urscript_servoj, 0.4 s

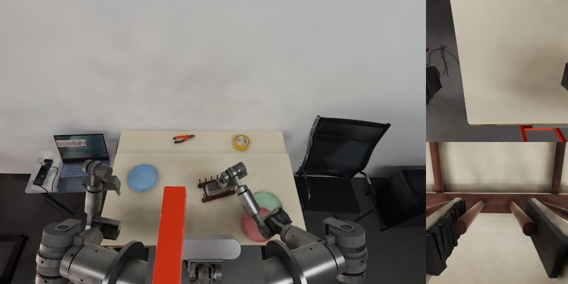R joints 132 -99 -104 -67 -7 104 15, 448 -82 83, 16 4 -99, 27 -96 0, 45. L joints 57 74 -87 -106 -15 142 -22, 407 529 159, -4 -1 -100, 0 -100 1, 96. Camera -131 -3 1478, 56 -3 -83, -1 -100 2
servoj([2.3059, -1.7322, -1.8082, -1.1685, -0.1198, 1.8227, 0.2620]) # right
rq_move(136) # right
servoj([0.9865, 1.2849, -1.5229, -1.8419, -0.2589, 2.4782, -0.3814]) # left
rq_move(0) # left

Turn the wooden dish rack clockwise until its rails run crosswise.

servoj([2.3200, -1.7361, -1.8392, -1.1488, -0.1141, 1.8251, 0.3875]) # right
rq_move(165) # right
